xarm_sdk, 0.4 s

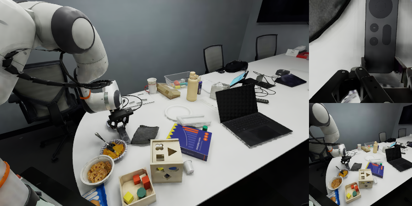R 546 105 38, 0 -4 -100, -82 58 -2, 46. Camera 23 -415 646, 77 38 -51, 42 -91 -5
arm.set_servo_cartesian([546.4, 104.9, 38.3, -179.0, -1.8, -125.4])
arm.set_gripper_position(447)

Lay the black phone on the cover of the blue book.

arm.set_servo_cartesian([578.8, 105.2, 85.5, -180.7, -0.8, -126.1])
arm.set_gripper_position(54)
